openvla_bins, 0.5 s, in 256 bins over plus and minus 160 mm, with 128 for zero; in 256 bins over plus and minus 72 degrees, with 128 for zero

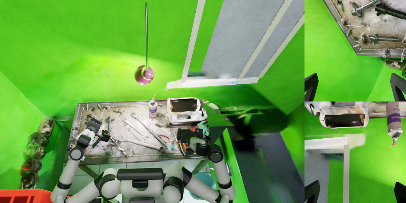R 201 159 1004, -2 -32 95, -100 -1 -2, 89. L -353 161 1081, -10 -8 99, -44 90 2, 89. Camera 1337, 0 -56 -83

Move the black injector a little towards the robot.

128 128 128 128 128 128 253 105 127 175 116 138 52 252
